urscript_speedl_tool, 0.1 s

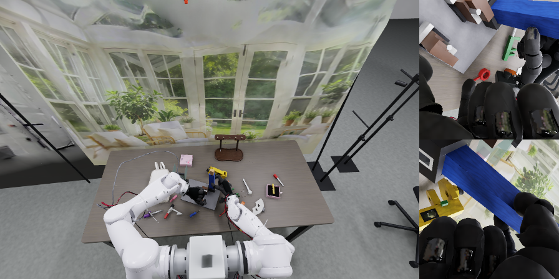R 11 1134 596, -96 -2 29, -29 1 -96, 21, tips -15 -134 205, -4 -157 197, -10 -118 108, 4 -116 106, 15 -113 97. L -73 1151 493, 7 96 25, 95 1 -31, 50, tips -30 128 201, -13 179 193, -8 128 111, 4 125 96, 20 119 86. Camera 1268, -1 76 65, 100 1 0

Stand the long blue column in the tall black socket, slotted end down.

speedl(in_tool([0.000, 0.000, 0.000, 0.00, 0.00, 0.00]), a=5) # right
rq_move(160) # right
set_thumb([-0.051, 0.049, 0.016]) # right
set_index([-0.037, -0.070, 0.035]) # right
set_middle([0.000, 0.000, 0.000]) # right
set_ring([0.000, 0.000, 0.000]) # right
set_little([0.000, 0.000, 0.000]) # right
speedl(in_tool([0.000, 0.000, 0.000, 0.00, 0.00, 0.00]), a=5) # left
rq_move(112) # left
set_thumb([0.000, 0.000, 0.000]) # left
set_index([0.000, 0.000, 0.000]) # left
set_middle([0.000, 0.000, 0.000]) # left
set_ring([0.000, 0.000, 0.000]) # left
set_little([0.000, 0.000, 0.000]) # left
